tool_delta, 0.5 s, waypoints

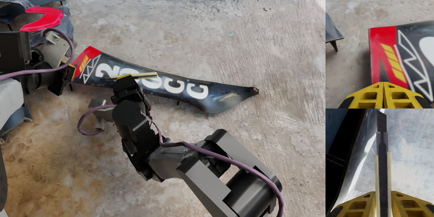R -24 743 417, -12 21 97, -39 -91 14, 15. L -177 774 462, 44 67 59, 83 -6 -55, 0. Camera 856, 7 91 42, 100 -8 0

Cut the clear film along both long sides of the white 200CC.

R493494497500500500485 L471503507500489495500
